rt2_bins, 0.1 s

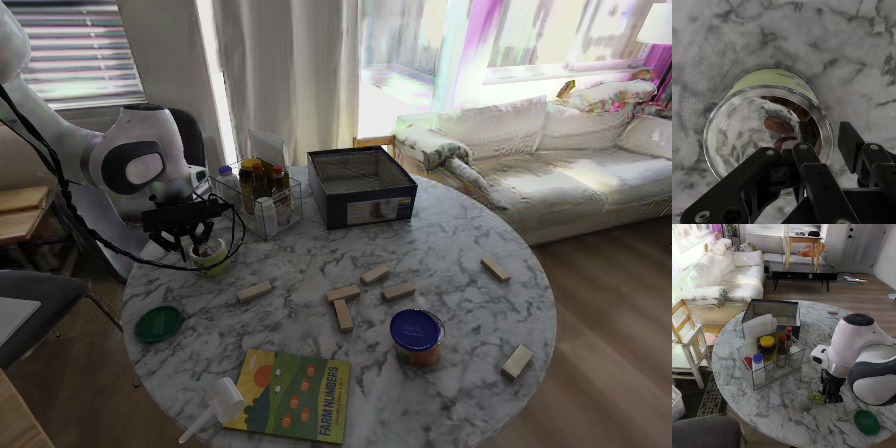R 510 103 52, -1 -1 -100, -87 50 1, 23. Camera 216 -513 565, 67 46 -58, 57 -82 1

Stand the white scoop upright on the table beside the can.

0 128 128 128 128 128 128 186
